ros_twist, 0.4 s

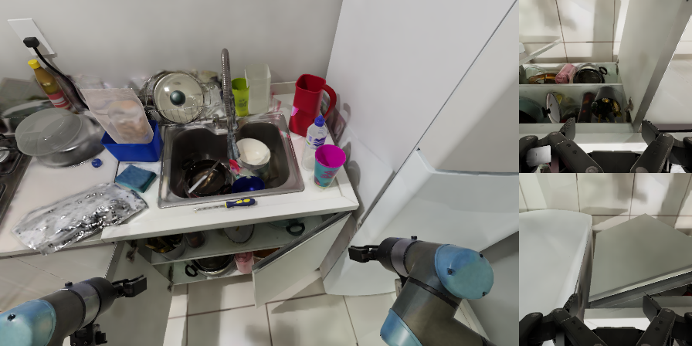R 375 -324 418, 46 1 -89, 1 100 2, 87. L 376 309 422, 45 -2 -89, 3 100 0, 88. Camera 164 -3 1106, 58 -8 -81, -14 -99 0

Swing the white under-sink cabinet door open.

right_twist: {linear: {x: 0.083, y: 0.090, z: -0.035}, angular: {x: 0.06, y: 0.22, z: 0.18}}
right_gripper: {position: 0.088}
left_twist: {linear: {x: 0.000, y: 0.000, z: 0.000}, angular: {x: 0.00, y: 0.00, z: 0.00}}
left_gripper: {position: 0.088}
